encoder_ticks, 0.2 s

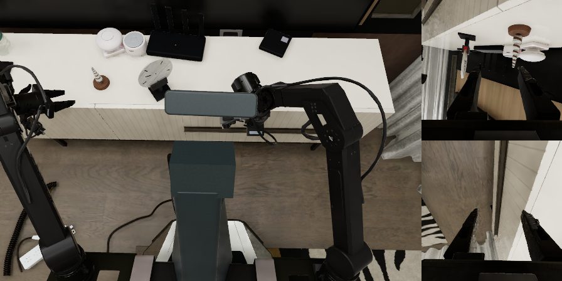R joints 33 114 -86 26 -25 -63, 391 -138 197, 21 0 -98, 98 2 21, 60. L joints 35 113 -78 12 -68 -123, 432 434 262, 52 -61 -59, 69 71 -13, 49. Camera -5 -12 1069, 36 0 -93, 3 -100 1
2429,3345,1070,2348,1759,1331,60,2445,3330,1158,2181,1275,649,49

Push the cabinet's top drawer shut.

done
